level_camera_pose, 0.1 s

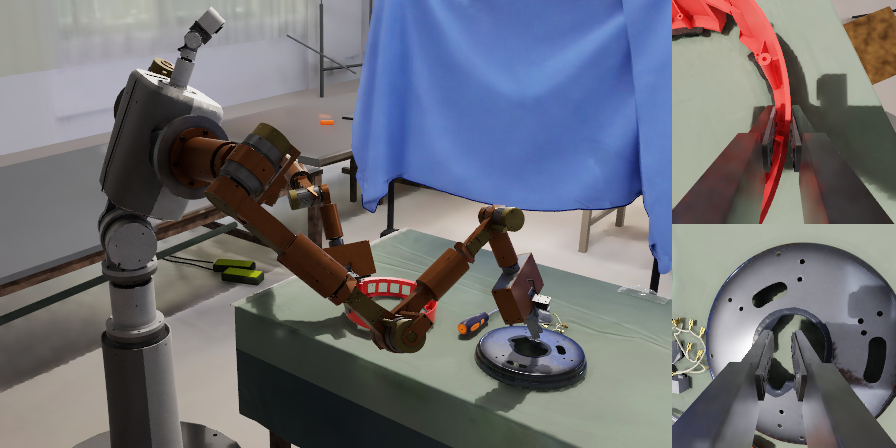R 433 808 1541, 41 91 -5, -46 16 -87, 12. L 36 841 1722, 22 88 -42, -88 0 -47, 8. Base. Head -17 48. Camera 884, 0 34 94, 100 0 0
R608702635541591495454516413012 L509710681522588458412500453008 B500500500 E500500

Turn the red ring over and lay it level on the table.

R608702635541591495454516413010 L509711681522588458412500453000 E501500
